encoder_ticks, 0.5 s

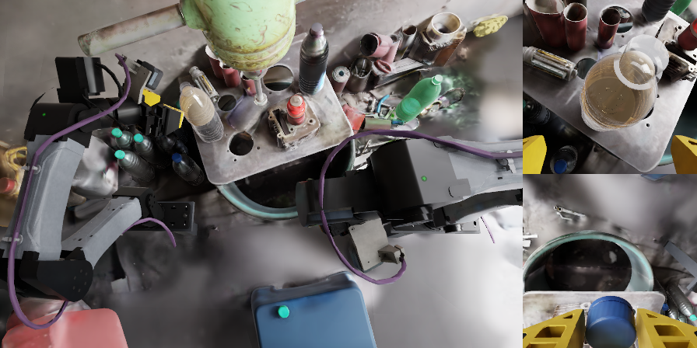R joints 98 86 94 -89 2 -109, -34 -89 250, 1 17 -99, -46 88 14, 29. L joints -3 50 52 -56 30 20, 214 265 220, 48 -53 -70, -60 -78 18, 79. Camera -126 -9 812, 29 10 -95, 2 -100 -9
3166,3025,3122,1034,2069,805,29,2011,2616,2637,1412,2390,2277,79

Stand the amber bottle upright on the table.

3166,3025,3122,1034,2069,805,18,2194,2500,2385,1719,2707,2336,93
